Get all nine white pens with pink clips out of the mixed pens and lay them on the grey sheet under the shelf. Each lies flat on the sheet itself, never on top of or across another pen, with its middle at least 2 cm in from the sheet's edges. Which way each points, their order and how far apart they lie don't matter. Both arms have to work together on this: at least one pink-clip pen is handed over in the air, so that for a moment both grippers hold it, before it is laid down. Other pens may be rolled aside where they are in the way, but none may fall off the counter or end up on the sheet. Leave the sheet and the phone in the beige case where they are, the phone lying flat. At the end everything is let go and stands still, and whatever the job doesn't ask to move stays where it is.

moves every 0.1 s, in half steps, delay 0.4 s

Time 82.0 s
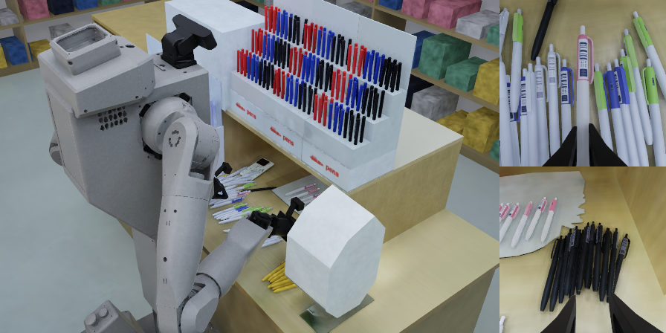C534 R545802598572550548555500417027e454768477 L477816658560576524539499408010e337765654

L574490535501492498500
L596486538500492497500
L610486546500492497500
L615486550500492497500e615552513
L615490550500492497500e616542521
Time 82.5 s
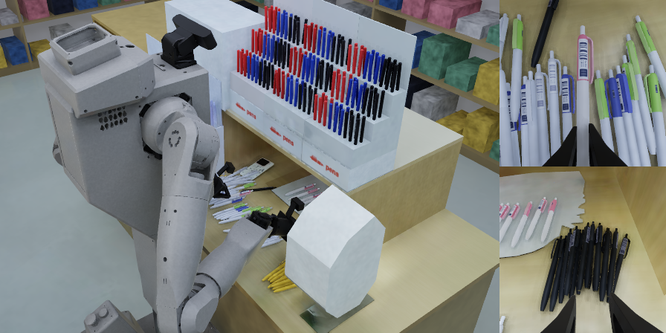C534 R545802598572550548555500417027e454768477 L481816660559577525539500408010e341768655

L618492549500494497500
L618498555501494498500
L622500550500492497500
L618504545500494497500
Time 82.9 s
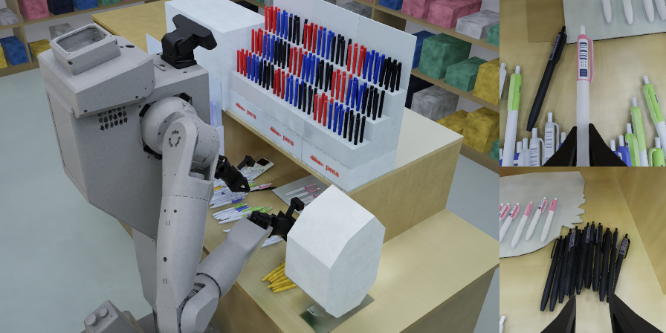C534 R545802598572550548555500417027e454768477 L500814668558576528544499410010e360779653

L611514542500494497500e611506528
L593528536e589498534
L578534535501496498500
L547536530
